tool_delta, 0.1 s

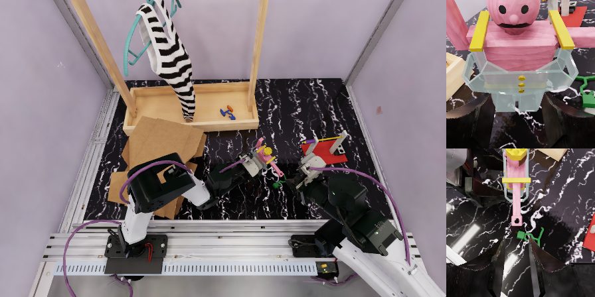R 196 677 285, -53 40 75, 79 -8 61, 29. L 115 760 399, 80 2 60, 58 26 -77, 54. Camera 853, -1 86 51, 100 2 0

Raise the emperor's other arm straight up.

R492501504498497503501 L498501500500499500460
